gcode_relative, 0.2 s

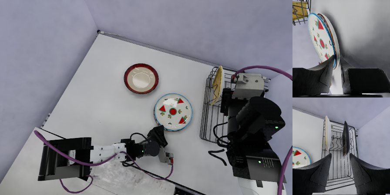R 416 -267 294, 92 -12 -38, 5 -91 41, 48. L 268 -62 22, 65 -56 -52, -52 16 -84, 15. Camera 159 -21 748, 32 12 -94, 33 -94 -1

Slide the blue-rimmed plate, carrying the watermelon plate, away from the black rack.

T1 G91 G1 X-15.4 Y-13.5 Z8.2 A3.0 B-0.9 C1.0 S47.8
T2 G91 G1 X-9.2 Y4.9 Z0.3 A0.0 B0.0 C0.0 S0.0
